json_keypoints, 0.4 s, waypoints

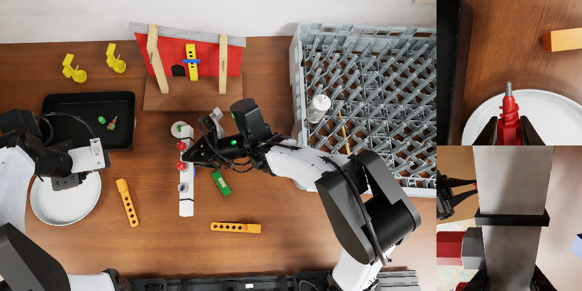R 306 91 104, -9 93 -35, 0 -35 -94, 24. L 293 346 92, 19 -17 -97, -96 -24 -15, 17. Camera 70 27 792, 36 -1 -93, -4 -100 0
{"right": {"points": [316.7, -20.9, 146.4, 306.1, 98.8, 124.8, 305.8, 83.1, 83.4]}, "left": {"points": [269.8, 365.8, 208.1, 274.9, 341.2, 89.3, 310.7, 350.3, 94.8]}}

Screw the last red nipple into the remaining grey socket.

{"right": {"points": [336.8, -19.2, 147.7, 318.5, 96.6, 117.6, 319.6, 84.7, 88.0]}, "left": {"points": [268.1, 303.3, 256.9, 287.8, 305.6, 138.0, 309.9, 308.4, 143.9]}}
